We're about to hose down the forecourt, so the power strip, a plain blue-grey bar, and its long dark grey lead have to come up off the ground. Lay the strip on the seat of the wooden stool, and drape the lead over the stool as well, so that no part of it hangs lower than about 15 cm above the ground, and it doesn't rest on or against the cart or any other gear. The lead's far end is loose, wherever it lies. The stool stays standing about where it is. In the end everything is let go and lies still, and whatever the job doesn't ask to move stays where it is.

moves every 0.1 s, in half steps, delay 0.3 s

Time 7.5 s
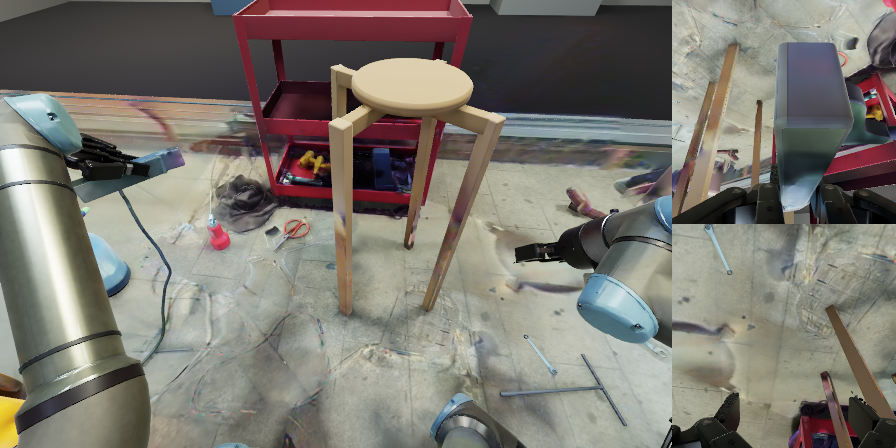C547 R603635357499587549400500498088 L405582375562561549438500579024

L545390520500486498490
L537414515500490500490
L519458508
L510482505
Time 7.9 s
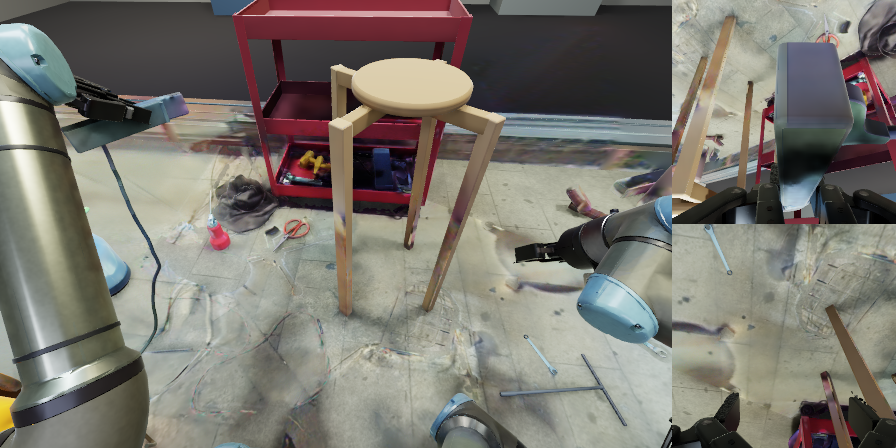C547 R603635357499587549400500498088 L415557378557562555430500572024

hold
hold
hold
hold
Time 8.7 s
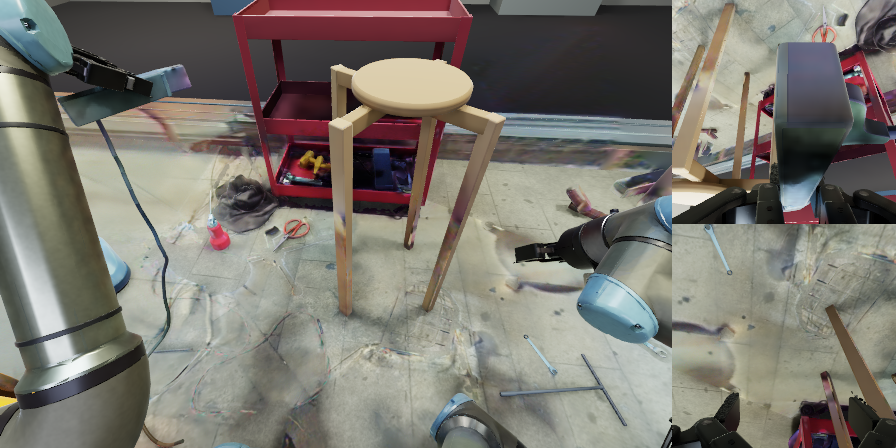C547 R603635357499587549400500498088 L419549380555562556428500570024

hold
hold
hold
hold
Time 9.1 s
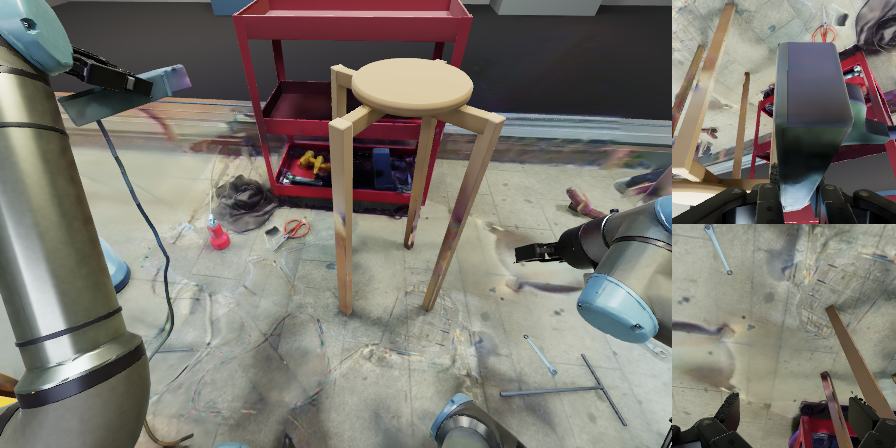C547 R603635357499587549400500498088 L419549380555562556428500570024

hold
hold
hold
hold
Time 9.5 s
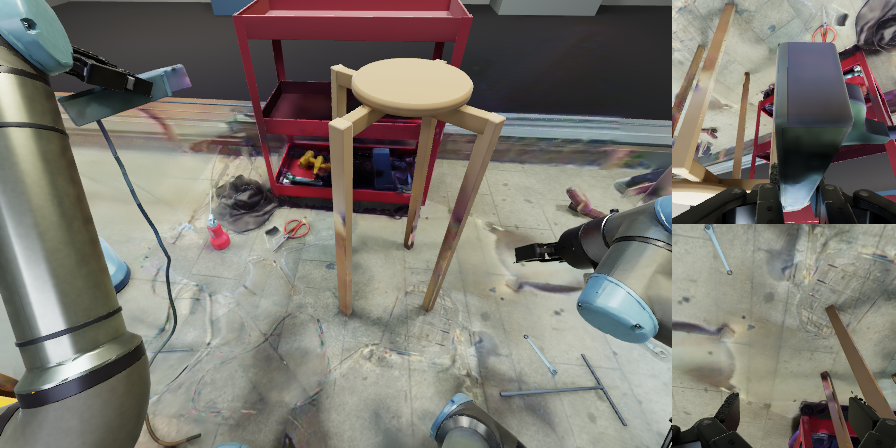C547 R603635357499587549400500498088 L419549380555562556428500570024

hold
L521494512502498498490
L542486526502494498490
L582476547502490498490
L603468561502488498490
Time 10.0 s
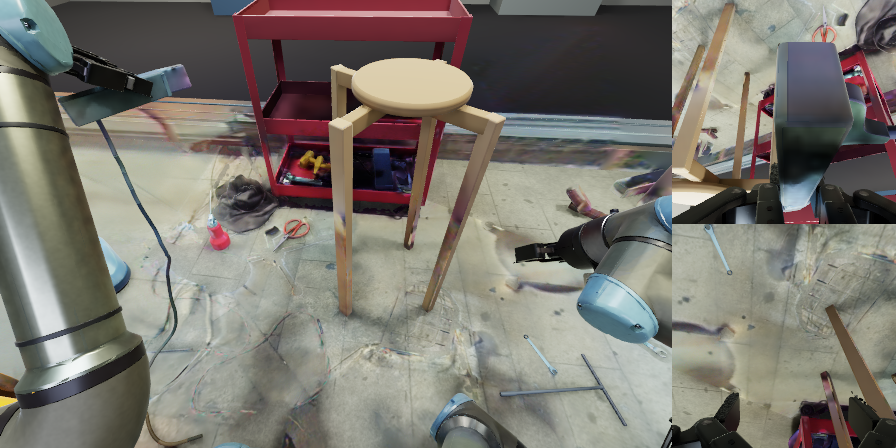C547 R603635357499587549400500498088 L419549380555562556428500570024

L623466570502488498490
L621466570502488496490
L623470566504488496490
L623474566504488496490
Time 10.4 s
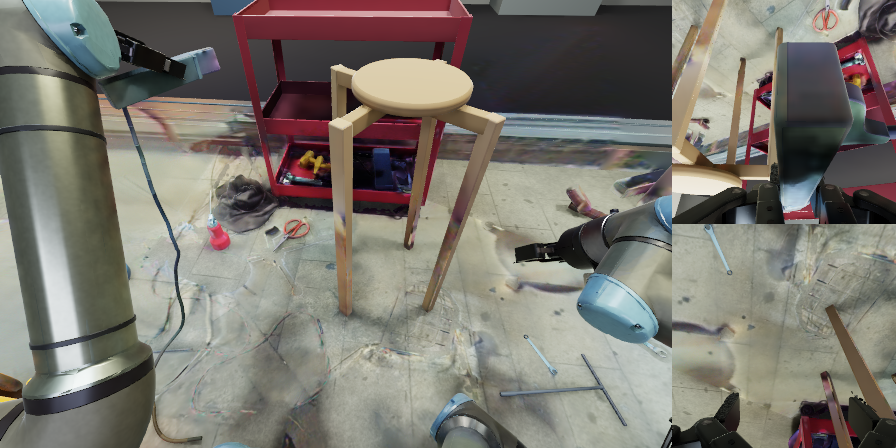C547 R603635357499587549400500498088 L434545389552560561424500565024

L627480561504490498490
L628484559502490498490
L632492553502492498490
L632496551502492496490
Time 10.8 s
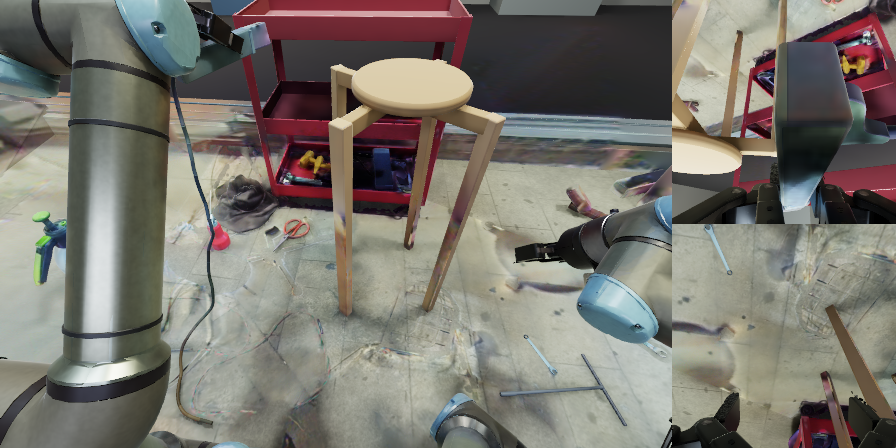C547 R603635357499587549400500498088 L456539401549558566420500560024

L635502545504494498490
L633506541504494498490
L632510533
L628510529
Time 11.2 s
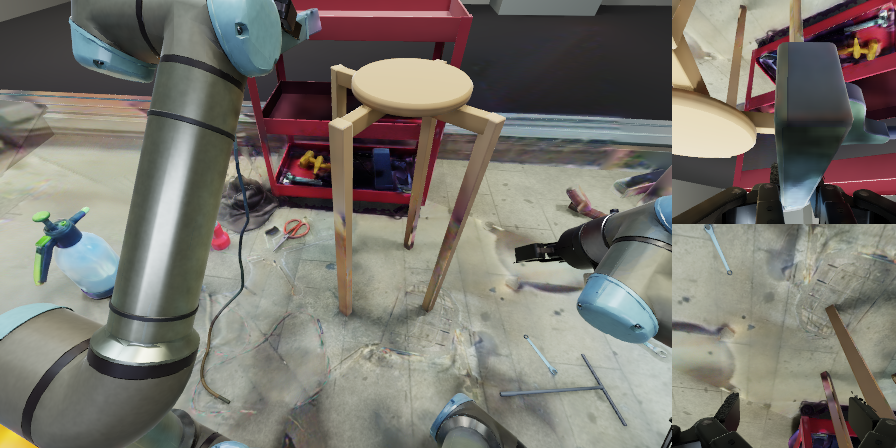C547 R603635357499587549400500498088 L480538411546556569417500556024

L623512520500498498490
L619512514
L612516505498498500490
L606518501496498502490
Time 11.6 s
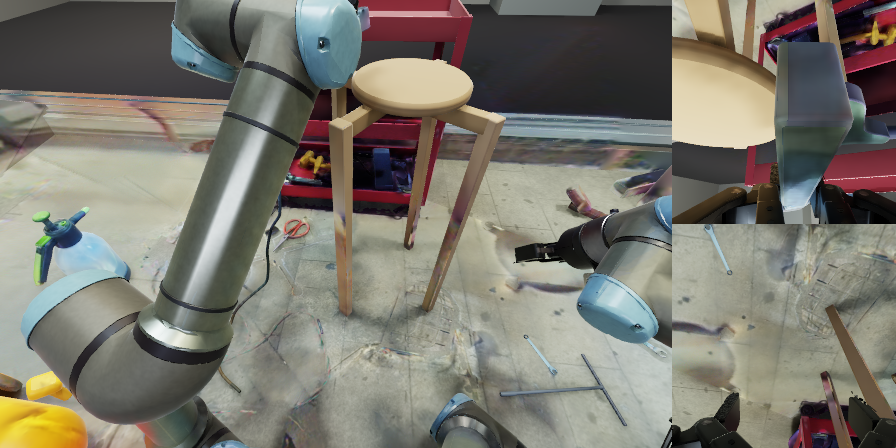C547 R603635357499587549400500498088 L504539417545554571416499554024

L593522496494498503490
L581524493494498503490
L565528493494500503490
L555532494496500504490
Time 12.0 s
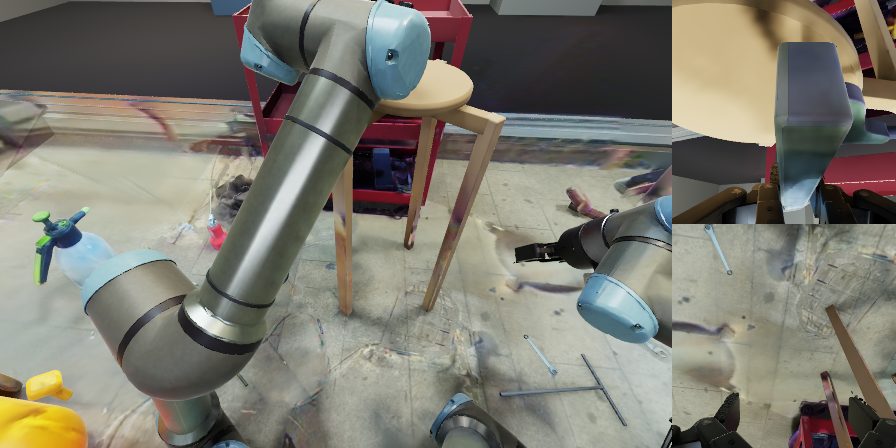C547 R603635357499587549400500498088 L524542417545555570415500553024

L538534497496500504490
L530536496494498505490
L514536499494498503490
L506538499496500504490
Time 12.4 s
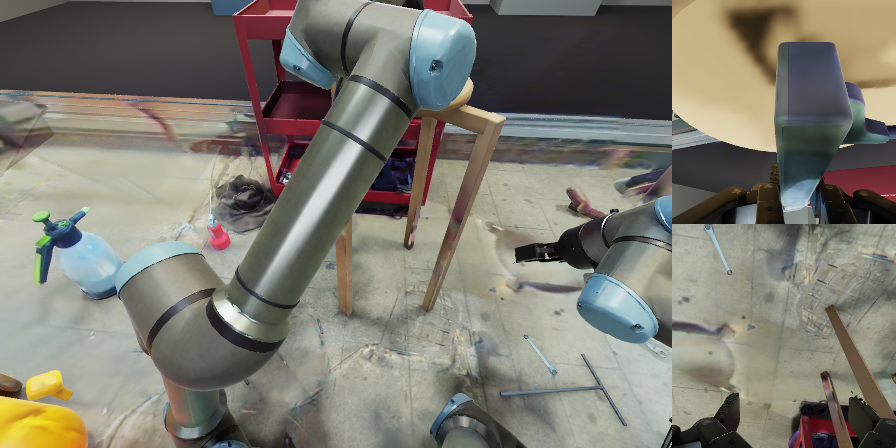C547 R603635357499587549400500498088 L536547416543558569415500553024

L500528500
L496516500
L496506502
L496504500
